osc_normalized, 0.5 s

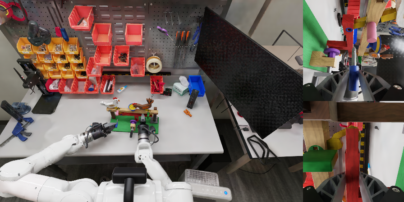R 524 -19 120, 100 7 0, 0 0 -100, 18. L 433 148 134, 49 -87 0, 4 3 100, 14. Camera -81 -61 1046, 62 -2 -78, 0 -100 3

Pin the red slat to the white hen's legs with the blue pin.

[0.000, 0.000, 0.000, 0.000, 0.000, 0.000, 1.00, 0.122, -0.058, -0.039, 0.024, -0.035, -0.022, 1.00]
